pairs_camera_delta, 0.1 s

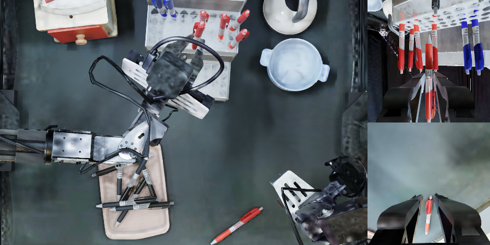R 219 162 754, -2 2 100, 65 76 0, 16. L 18 -132 600, 49 -81 34, -85 -52 -2, 9. Camera 852, 1 -2 -100

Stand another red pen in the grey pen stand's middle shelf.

R: position x=+0 y=+0 z=+0 rotation rx=+0.0 ry=+0.0 rz=-0.1 grip=-1 | L: position x=+1 y=-7 z=+9 rotation rx=-0.9 ry=+5.1 rz=-1.5 grip=-9
